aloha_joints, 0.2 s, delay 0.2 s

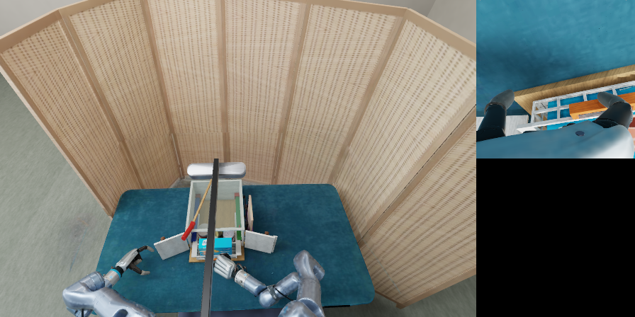R joints 54 -106 3 -92 -62 55 -93, 325 9 59, 48 -14 -86, 30 96 1, 95, tips 8 75 138, 1 158 143, -13 85 74, -31 81 76, -47 82 64. L joints -31 -81 37 -54 74 83 -70, 322 375 109, 4 -84 -54, 99 8 -6, 94, tips -13 67 136, -3 151 148, 13 71 73, 29 75 69, 47 77 66. Camera -111 -37 1283, 69 -1 -73, 0 -100 1
[-0.541, -1.410, 0.653, -0.940, 1.291, 1.447, -1.228, 0.94, -0.013, 0.067, 0.136, -0.003, 0.151, 0.148, 0.013, 0.071, 0.073, 0.029, 0.075, 0.069, 0.047, 0.077, 0.066, 0.942, -1.843, 0.048, -1.612, -1.075, 0.963, -1.631, 0.93, 0.008, 0.075, 0.138, 0.001, 0.158, 0.143, -0.013, 0.085, 0.074, -0.031, 0.081, 0.076, -0.047, 0.082, 0.064]

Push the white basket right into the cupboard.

[-0.543, -1.408, 0.653, -0.941, 1.293, 1.445, -1.227, 1.00, -0.013, 0.068, 0.136, -0.003, 0.151, 0.148, 0.013, 0.071, 0.073, 0.029, 0.075, 0.069, 0.047, 0.077, 0.066, 1.047, -1.830, 0.186, -1.560, -0.823, 0.881, -1.648, 0.97, 0.008, 0.076, 0.137, 0.001, 0.157, 0.143, -0.013, 0.085, 0.074, -0.031, 0.081, 0.076, -0.047, 0.082, 0.064]
